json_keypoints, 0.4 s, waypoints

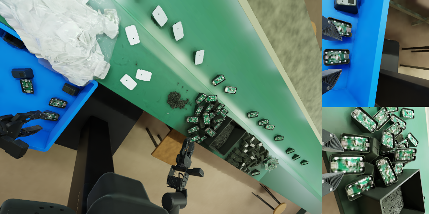R 206 -386 39, 75 -22 -62, -28 -96 0, 41. L -67 315 -22, 7 -56 -83, -99 -12 0, 56. Camera 350 312 714, -9 -50 -86, 60 -72 35
{"right": {"points": [115.3, -360.0, 112.7, 214.4, -357.0, 38.6, 197.4, -415.4, 38.4]}, "left": {"points": [-75.1, 381.7, 77.3, -104.7, 310.2, -22.1, -29.0, 319.4, -21.9]}}

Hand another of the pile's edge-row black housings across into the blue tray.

{"right": {"points": [109.7, -358.2, 153.7, 203.1, -374.7, 79.6, 197.6, -393.9, 79.6]}, "left": {"points": [-78.4, 382.7, 144.1, -109.0, 311.8, 44.5, -32.5, 320.9, 44.3]}}
